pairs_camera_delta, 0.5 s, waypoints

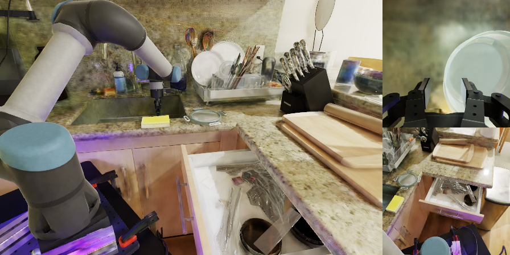R -195 -73 1130, 3 96 27, 15 26 -95, 38. Camera 513, 0 -89 -46

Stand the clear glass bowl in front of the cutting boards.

position x=+2 y=+13 z=+4 rotation rx=-0.1 ry=+0.2 rz=+0.1 grip=-1
